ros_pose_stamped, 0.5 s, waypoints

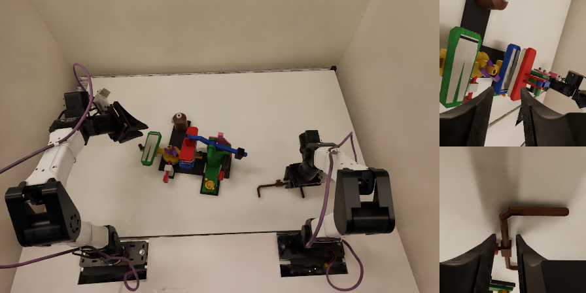R 217 -275 16, 8 0 -100, -99 -7 -8, 23. L 344 216 198, 53 -62 -58, 18 -59 79, 33. Camera -169 -24 945, 51 -1 -86, -4 -100 -1
right_pose: {position: {x: 0.2167, y: -0.2746, z: 0.0158}, orientation: {x: -0.731, y: 0.681, z: -0.028, w: 0.027}}
right_gripper: {position: 0.0234}
left_pose: {position: {x: 0.3445, y: 0.2161, z: 0.1983}, orientation: {x: 0.866, y: 0.201, z: 0.213, w: 0.405}}
left_gripper: {position: 0.0333}

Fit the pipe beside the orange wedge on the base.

right_pose: {position: {x: 0.2166, y: -0.2738, z: 0.0157}, orientation: {x: -0.733, y: 0.679, z: -0.026, w: 0.029}}
right_gripper: {position: 0.0000}
left_pose: {position: {x: 0.3445, y: 0.2160, z: 0.1984}, orientation: {x: 0.866, y: 0.201, z: 0.213, w: 0.405}}
left_gripper: {position: 0.0332}
